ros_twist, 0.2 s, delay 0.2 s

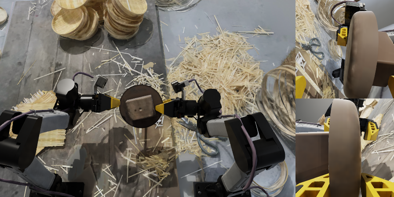R 280 -70 254, 2 100 1, 52 0 -85, 27. L 298 79 250, -1 -100 -4, -41 -3 91, 93. Camera -29 -39 984, 43 1 -90, 1 -100 -1

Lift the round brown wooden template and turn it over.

right_twist: {linear: {x: 0.010, y: 0.004, z: -0.004}, angular: {x: 0.00, y: 0.04, z: -0.09}}
right_gripper: {position: 0.000}
left_twist: {linear: {x: 0.004, y: 0.030, z: 0.038}, angular: {x: 0.37, y: 0.00, z: 0.08}}
left_gripper: {position: 0.094}
